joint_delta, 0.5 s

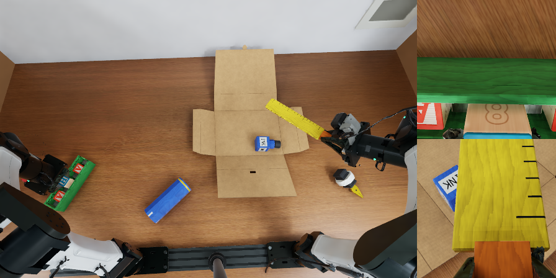R joints -38 89 68 -65 -52 -85, 300 -312 192, 52 59 -62, 76 -65 1, 20. L joints 43 105 74 -59 0 -18, 238 474 66, -1 -1 -100, 88 -47 0, 30. Camera 68 20 797, 37 -1 -93, -4 -100 -1

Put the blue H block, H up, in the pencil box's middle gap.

R500500500500500500496 L502506474532500506495
